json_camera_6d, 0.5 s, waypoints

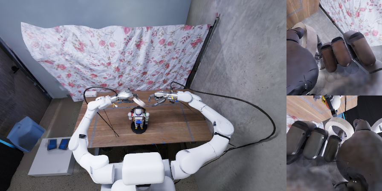R 66 66 1029, -64 71 31, 54 69 -48, 33, tips -46 -134 237, -46 -177 240, -20 -140 138, -1 -142 133, 16 -149 128. L -70 28 1087, 38 15 91, 56 -82 -10, 22, tips -83 146 212, -83 182 217, -43 152 124, -25 150 119, -8 162 111. Camera 1284, 1 -65 -76
{"right": {"position": [0.066, 0.066, 1.029], "rotation": [0.555, 0.142, 0.819, 0.536, 0.692, -0.484], "gripper": 0.033, "thumb": [-0.046, -0.134, 0.237], "index": [-0.046, -0.177, 0.240], "middle": [-0.020, -0.140, 0.138], "ring": [-0.001, -0.142, 0.133], "little": [0.016, -0.149, 0.128]}, "left": {"position": [-0.070, 0.028, 1.087], "rotation": [-0.731, -0.553, 0.399, 0.563, -0.820, -0.103], "gripper": 0.022, "thumb": [-0.083, 0.146, 0.212], "index": [-0.083, 0.182, 0.217], "middle": [-0.043, 0.152, 0.124], "ring": [-0.025, 0.150, 0.119], "little": [-0.008, 0.162, 0.111]}}

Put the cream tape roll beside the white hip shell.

{"right": {"position": [0.140, 0.116, 1.204], "rotation": [0.702, 0.379, 0.603, 0.313, 0.596, -0.740], "gripper": 0.036, "thumb": [-0.046, -0.134, 0.237], "index": [-0.045, -0.176, 0.240], "middle": [-0.020, -0.140, 0.138], "ring": [-0.001, -0.142, 0.133], "little": [0.016, -0.149, 0.128]}, "left": {"position": [-0.113, 0.048, 1.257], "rotation": [-0.922, -0.268, 0.280, 0.367, -0.837, 0.407], "gripper": 0.000, "thumb": [-0.083, 0.146, 0.212], "index": [-0.083, 0.183, 0.217], "middle": [-0.043, 0.152, 0.124], "ring": [-0.025, 0.150, 0.119], "little": [-0.008, 0.162, 0.111]}}
